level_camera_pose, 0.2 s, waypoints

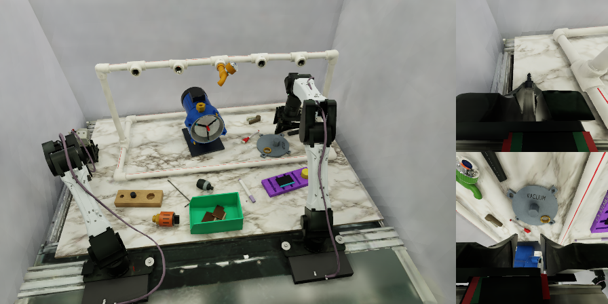R 213 772 949, -3 99 17, -2 17 -99, 49. L -586 869 914, -2 15 99, 100 1 2, 17. Camera 886, 0 70 72, 100 0 0
R553693487497599517498517401049 L354717479498515599600501502017

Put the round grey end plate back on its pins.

R554699488499600509491509401048 L353718478497516599600501503000
